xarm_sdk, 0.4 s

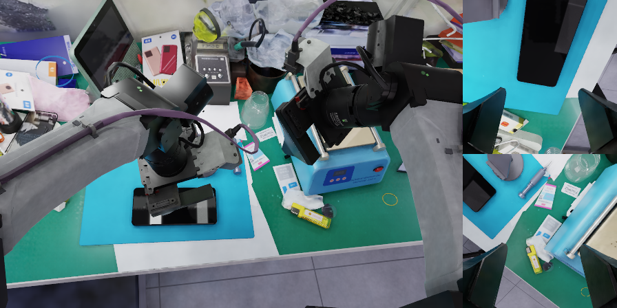R 320 -215 210, 45 41 -79, 71 -70 5, 86. L 267 17 104, 6 -25 -97, -98 -19 -1, 87. Camera -5 3 725, 47 -16 -87, -7 -99 14
right.set_servo_cartesian([320.1, -215.0, 209.5, 176.4, -37.4, 47.8])
right.set_gripper_position(844)
left.set_servo_cartesian([267.1, 16.5, 103.9, -179.5, -14.8, -79.0])
left.set_gripper_position(850)

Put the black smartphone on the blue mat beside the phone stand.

right.set_servo_cartesian([320.0, -214.8, 209.5, 176.4, -37.4, 47.8])
right.set_gripper_position(850)
left.set_servo_cartesian([263.0, -0.7, 80.3, -180.9, -14.2, -86.0])
